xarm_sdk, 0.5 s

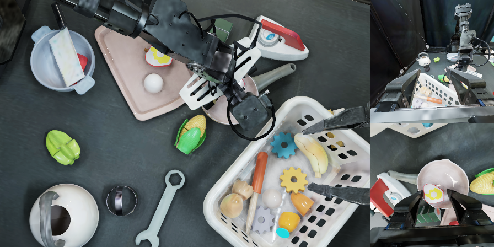R -39 52 27, -8 28 -96, 79 -56 -23, 59. L 83 179 251, 31 -95 -10, -95 -30 -8, 62. Camera 161 27 756, -14 -4 -99, -30 95 0
right.set_servo_cartesian([-38.7, 51.7, 26.6, -166.4, -10.1, 52.2])
right.set_gripper_position(805)
left.set_servo_cartesian([83.5, 179.3, 251.4, -142.9, -82.9, -109.3])
left.set_gripper_position(844)

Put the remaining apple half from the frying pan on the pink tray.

right.set_servo_cartesian([-38.3, 51.9, 26.6, -166.4, -10.2, 52.2])
right.set_gripper_position(522)
left.set_servo_cartesian([83.6, 179.3, 251.1, -143.3, -82.7, -108.8])
